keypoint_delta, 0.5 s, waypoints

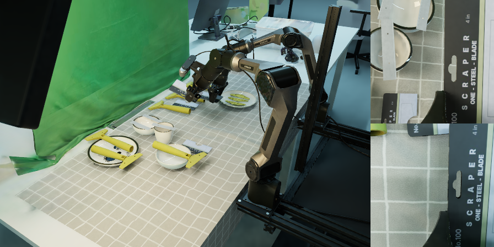R 136 681 1370, -17 98 13, 51 -2 86, 64. L 29 537 1114, -39 79 48, 50 -26 83, 64. Camera 746, 0 52 86, 100 0 0

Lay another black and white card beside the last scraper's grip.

R468505611498497503487499496 L453505616500509487508503495
